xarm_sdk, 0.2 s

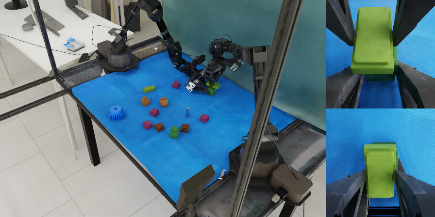R 218 -33 65, 1 -1 -100, -97 -26 0, 31. L 210 -21 19, 24 -87 -42, -96 -27 0, 31. Camera -711 -804 891, 48 60 -64, 78 -63 0
right.set_servo_cartesian([218.4, -33.2, 65.0, -179.8, -0.5, -74.9])
right.set_gripper_position(361)
left.set_servo_cartesian([210.0, -21.4, 18.9, 179.9, -64.9, -74.5])
left.set_gripper_position(356)

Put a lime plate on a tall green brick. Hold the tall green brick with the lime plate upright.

right.set_servo_cartesian([214.0, -33.8, 70.6, -179.9, -0.2, -74.7])
right.set_gripper_position(186)
left.set_servo_cartesian([210.3, -24.8, 19.6, 180.3, -65.3, -74.9])
left.set_gripper_position(185)
